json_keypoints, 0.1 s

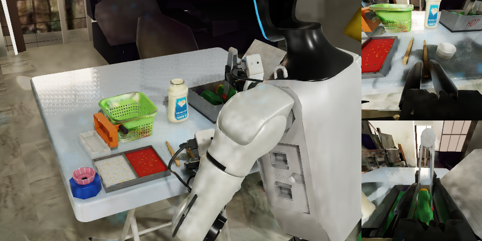R 365 -348 97, 93 -37 -2, -37 -93 -1, 34. L 247 -40 11, 80 -47 -38, -50 -87 1, 9. Camera -261 594 571, 58 -66 -48, -75 -66 0
{"right": {"points": [253.6, -303.7, 99.1, 375.1, -322.7, 97.1, 355.1, -373.0, 96.6]}, "left": {"points": [150.6, 16.1, 55.6, 239.4, -52.5, 10.7, 253.7, -27.6, 10.4]}}

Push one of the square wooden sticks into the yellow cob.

{"right": {"points": [253.6, -303.6, 98.9, 368.8, -338.6, 97.1, 361.4, -357.2, 96.9]}, "left": {"points": [149.3, 15.6, 55.8, 239.7, -50.0, 10.8, 249.8, -32.7, 10.6]}}
